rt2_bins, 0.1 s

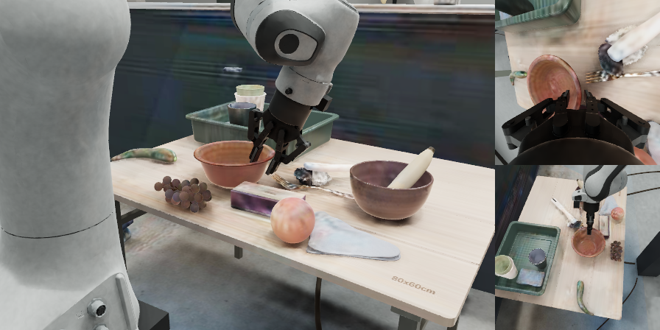R 476 10 63, 0 42 -91, -1 -91 -42, 32. Camera -266 -377 363, 81 47 -35, 50 -87 0

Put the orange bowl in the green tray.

0 128 128 128 128 128 128 159
